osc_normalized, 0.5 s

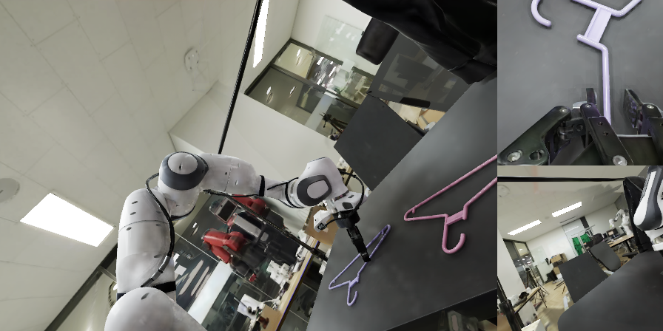R 520 127 20, -33 48 -82, 82 57 0, 34. Camera -53 -562 327, 68 71 19, 48 -23 -85

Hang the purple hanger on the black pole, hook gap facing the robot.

[0.000, 0.003, -0.026, 0.000, 0.000, 0.000, 0.23]
